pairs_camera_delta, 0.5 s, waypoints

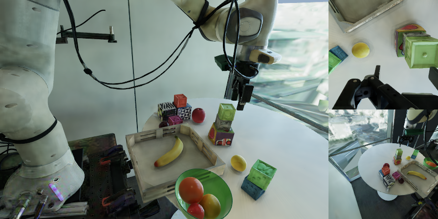R 280 -20 621, -2 88 48, 12 -47 87, 80. Camera 488, 3 -88 -48

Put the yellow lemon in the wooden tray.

position x=-5 y=+49 z=-58 rotation rx=+0.1 ry=+2.3 rz=+1.9 grip=+1
